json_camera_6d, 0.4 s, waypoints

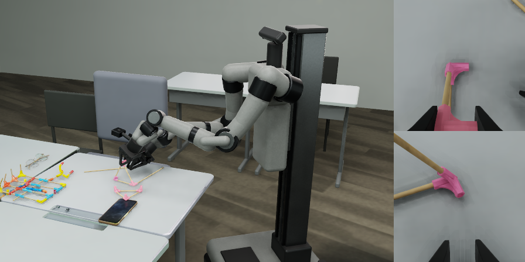R -280 150 1909, -65 70 -30, -62 -27 73, 16. L -293 126 1822, -51 67 54, 51 -28 82, 24. Base. Camera 832, 0 -94 -34
{"right": {"position": [-0.280, 0.150, 1.909], "rotation": [-0.432, -0.666, -0.608, -0.625, -0.265, 0.734], "gripper": 0.016}, "left": {"position": [-0.293, 0.126, 1.822], "rotation": [-0.698, -0.689, 0.197, 0.506, -0.280, 0.816], "gripper": 0.024}, "base": [0.000, 0.000, 0.000]}

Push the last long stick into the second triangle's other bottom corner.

{"right": {"position": [-0.330, 0.137, 1.931], "rotation": [-0.495, -0.706, -0.506, -0.424, -0.312, 0.850], "gripper": 0.017}, "left": {"position": [-0.292, 0.125, 1.825], "rotation": [-0.697, -0.689, 0.197, 0.506, -0.279, 0.816], "gripper": 0.000}, "base": [0.000, 0.000, -0.001]}
